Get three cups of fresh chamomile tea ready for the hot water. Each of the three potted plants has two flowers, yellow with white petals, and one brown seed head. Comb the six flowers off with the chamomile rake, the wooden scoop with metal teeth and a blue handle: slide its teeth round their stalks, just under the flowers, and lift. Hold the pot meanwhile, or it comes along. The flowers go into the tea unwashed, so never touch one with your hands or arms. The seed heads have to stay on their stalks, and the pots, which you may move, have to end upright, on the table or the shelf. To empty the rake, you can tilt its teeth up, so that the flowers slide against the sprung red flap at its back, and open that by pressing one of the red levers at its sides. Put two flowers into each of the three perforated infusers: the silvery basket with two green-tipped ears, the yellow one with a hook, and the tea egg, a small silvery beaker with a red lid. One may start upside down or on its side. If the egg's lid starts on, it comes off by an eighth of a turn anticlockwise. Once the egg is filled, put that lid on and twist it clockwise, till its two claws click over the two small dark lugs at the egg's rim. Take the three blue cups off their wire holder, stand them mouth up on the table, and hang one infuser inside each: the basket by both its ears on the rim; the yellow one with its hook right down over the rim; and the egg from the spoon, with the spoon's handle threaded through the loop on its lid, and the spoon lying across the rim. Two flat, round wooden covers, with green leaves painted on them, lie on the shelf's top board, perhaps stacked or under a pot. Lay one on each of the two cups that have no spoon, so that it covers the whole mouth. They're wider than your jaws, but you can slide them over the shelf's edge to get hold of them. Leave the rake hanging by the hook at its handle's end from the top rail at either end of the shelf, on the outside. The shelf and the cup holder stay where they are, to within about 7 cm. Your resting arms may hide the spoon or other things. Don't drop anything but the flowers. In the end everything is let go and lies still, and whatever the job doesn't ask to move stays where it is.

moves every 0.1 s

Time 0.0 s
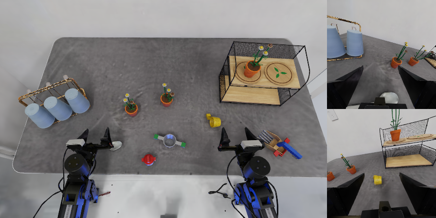C566 R571691311490521597598519506094 L432696312509526596596473498094

R497503503497507502474
R495507506494513504474
R498505508493519505485
R501500509495522507500
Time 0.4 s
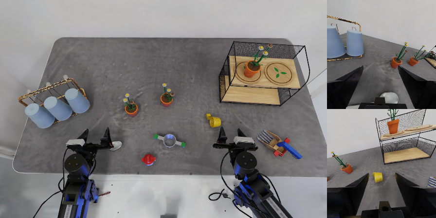C566 R568695313502531595597521492069 L432696312509526596596473498094

R499499509496522508500
R498501509496522508500
R497502509495521507500
R497504508495521507500
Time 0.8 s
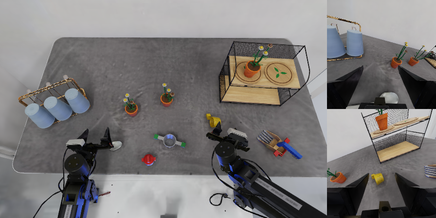C566 R565697316522540589590526466069 L432696312509526596596473498094

R497507507494520507500
R498508506493520506500
R497508505493520506500
R498509504492520505500
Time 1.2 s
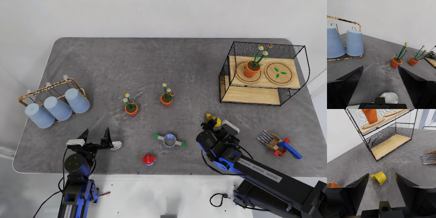C566 R562700319537551578578528444069 L432696312509526596596473498094

R498509504492520505500
R498509504492520504500
R498510503492520504500
R498510502491520504500
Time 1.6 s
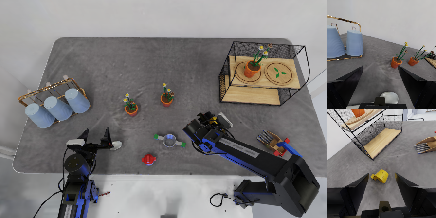C566 R559703322550561562560527425069 L432696312509526596596473498094

R498510502491519504500
R498510502490519504500
R498510502490519504500
R498510501490519504500
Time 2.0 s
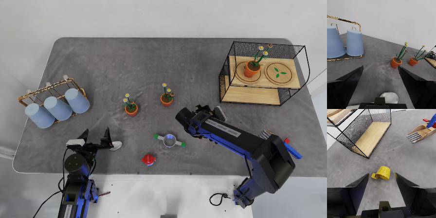C566 R556706325557571543538523411069 L432696312509526596596473498094

R501507498493512501500
R501506497493510500500
R500505499493511500500
R500507500492512501500
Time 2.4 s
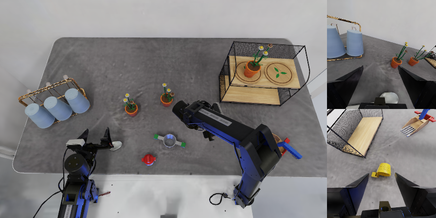C566 R554708327558576530524519405069 L432696312509526596596473498094

R501506499492511501500
R501506498492510501500
R500506498492510500500
R501505497493509499500
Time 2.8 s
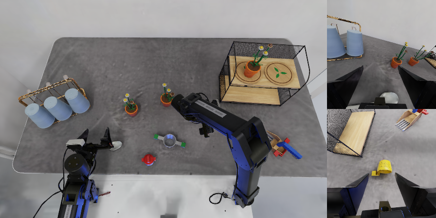C566 R553710328558580518511514402069 L432696312509526596596473498094

R503503496495505498500
R505501495496502498500
R505501496497501497500
R505501496497500497500
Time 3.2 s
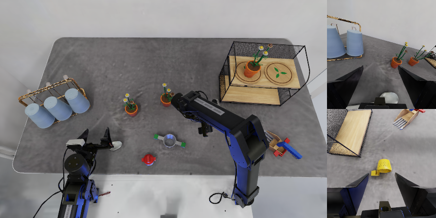C566 R552711328558580514508512401069 L432696312509526596596473498094

R505500496497500497500
R504500497498500498500
R503500498
R502500500
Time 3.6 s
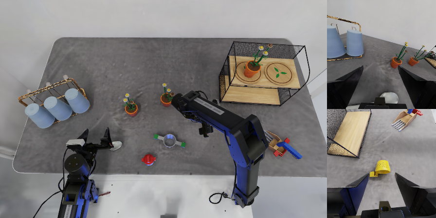C566 R553711327559580513508510401069 L432696312509526596596473498094

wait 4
R506506500
R511511501500501500500
R511512502
R508509503501501501500
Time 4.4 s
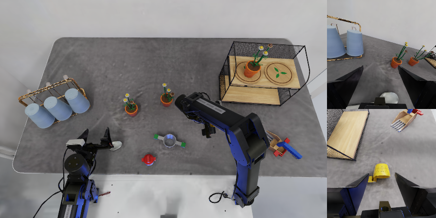C566 R557715327560579511506509401069 L432696312509526596596473498094

R505507503
R504506503
R504505502
R504505502
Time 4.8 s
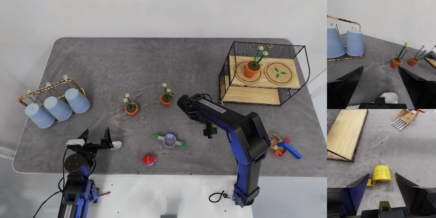C566 R560717327560579510505509401069 L432696312509526596596473498094

R505505502
R504504502
R502502502
R500500502
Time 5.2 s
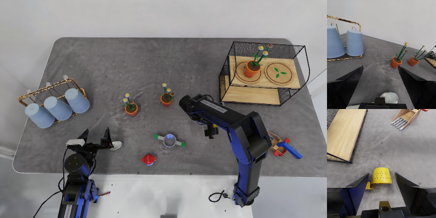C566 R561719327560579510505509401069 L432696312509526596596473498094

R499499502
hold
hold
R499499501501500500460
R500500501500500500460
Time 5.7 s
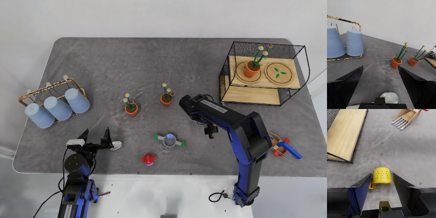C566 R561718328560579511506510401052 L432696312509526596596473498094

R500500500500500500460
R499500500500500500460
R500500500500500500460
R500500500500500500460
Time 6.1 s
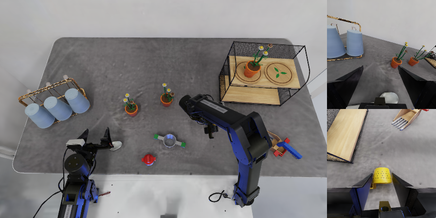C566 R561718328560579511506510401049 L432696312509526596596473498094

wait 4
R500493500
R500485500
R500480500
R500479499
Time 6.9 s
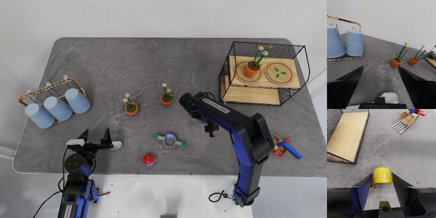C566 R561713328560579512506510401049 L432696312509526596596473498094

R501488493498499507490
R503495487497498514490
R502501484495498519490
R500503486495497521490
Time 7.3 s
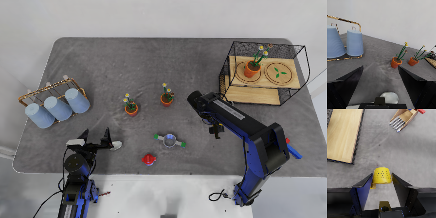C566 R562711324546588510505508400049 L432696312509526596596473498094

R498504486496497521490
R498503486496496521490
R498503486496496521490
R498502486496496522490
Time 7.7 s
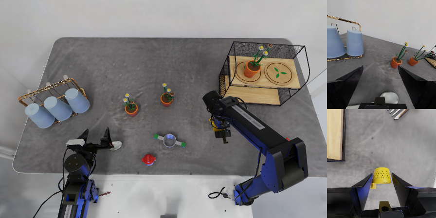C566 R563712318522597506506505400049 L432696312509526596596473498094

R497502487497496522490
R497502487497496522490
R497501487497496521490
R497501487497496521490
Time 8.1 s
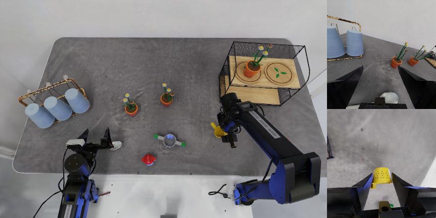C566 R564712312496600501508502400049 L432696312509526596596473498094

R497501487497496522490
R498501487497496522490
R497500487498495522490
R497500485498495522490
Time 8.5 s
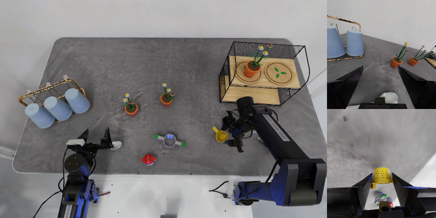C566 R565713307471595496511500401049 L432696312509526596596473498094

R497501485498496522490
R498501485498496522490
R497502487498496520490
R497502489498496518490
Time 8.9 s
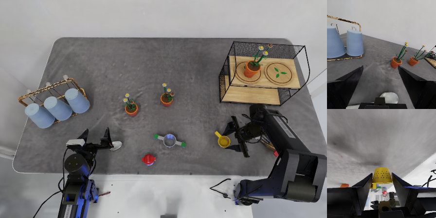C566 R566714302449586491515498401049 L432696312509526596596473498094

R497501491499497515490
R497499494500498510490
R496499495500499509490
R497500494499499510490
